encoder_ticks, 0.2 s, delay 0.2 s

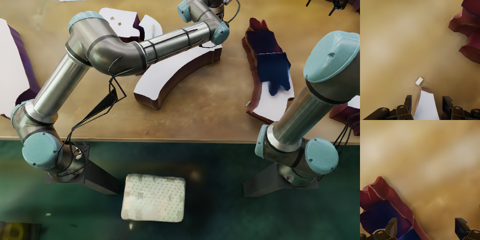R joints 70 -81 87 -97 -90 -169, 570 -531 288, 0 0 -100, -50 -86 0, 88. L joints 36 -35 49 -116 -88 -187, 638 -156 88, 15 -15 -98, -72 -69 0, 50. Camera -220 -11 1075, 37 2 -93, 2 -100 -1
2849,1126,3043,949,1027,121,88,2461,1650,2603,729,1044,-84,50

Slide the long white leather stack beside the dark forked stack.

2849,1126,3043,949,1027,121,88,2459,1574,2635,777,1042,-74,50
